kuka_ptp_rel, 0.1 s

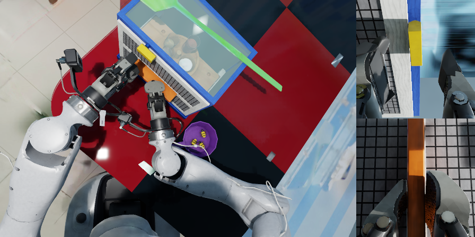R joints -58 -55 17 -101 -148 14 56, 476 -76 170, 99 17 1, -1 0 100, 15. L joints 77 -85 -69 -107 -7 17 -20, 497 -9 296, 74 -67 0, 0 0 100, 41. Camera 297 3 846, 10 -22 -97, -2 -97 22

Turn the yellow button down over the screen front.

R: GRIP(0.0)
L: PTP_REL {A1 -1.37, A2 -0.83, A3 0.40, A4 1.68, A5 0.26, A6 -0.16, A7 0.27}
L: GRIP(40.8)
